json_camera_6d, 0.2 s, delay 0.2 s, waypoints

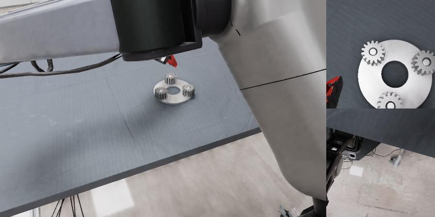R 361 -150 770, 13 91 39, 77 -34 54, 98. L 4 -151 846, 43 24 87, 76 43 -49, 78. Camera 579, 0 -75 -66
{"right": {"position": [0.361, -0.150, 0.770], "rotation": [-0.622, -0.232, 0.748, 0.772, -0.341, 0.536], "gripper": 0.098}, "left": {"position": [0.004, -0.151, 0.846], "rotation": [0.488, -0.873, -0.003, 0.758, 0.426, -0.493], "gripper": 0.078}}

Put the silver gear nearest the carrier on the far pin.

{"done": true}
